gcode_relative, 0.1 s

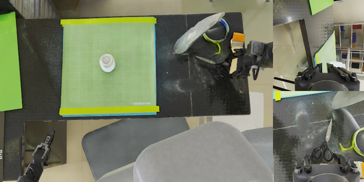R 262 -377 52, 16 30 -94, 88 -48 0, 61. L 275 262 60, 73 -60 -34, 26 -22 94, 15. Camera 120 19 1215, 15 -6 -99, -37 -93 0

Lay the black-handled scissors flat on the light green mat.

T1 G91 G1 X0.5 Y4.8 Z0.1 A-0.1 B0.0 C0.8 S41.9
T2 G91 G1 X0.0 Y0.0 Z0.0 A0.0 B0.0 C0.0 S15.1
